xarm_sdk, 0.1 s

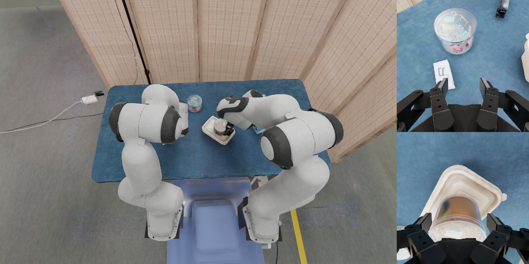R 432 -69 115, 4 36 -93, -99 10 0, 85. L 525 179 93, 46 -31 -84, -57 -82 -1, 51. Camera -187 41 1179, 48 3 -88, 2 -100 -2
right.set_servo_cartesian([431.7, -69.1, 115.5, -179.7, 21.0, -95.7])
right.set_gripper_position(850)
left.set_servo_cartesian([524.7, 179.4, 92.5, -179.2, -33.3, -35.2])
left.set_gripper_position(509)

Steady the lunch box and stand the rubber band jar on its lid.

right.set_servo_cartesian([432.1, -69.4, 113.5, -179.8, 20.9, -95.8])
left.set_servo_cartesian([552.2, 195.3, 87.8, -179.9, -35.9, -23.1])
left.set_gripper_position(572)
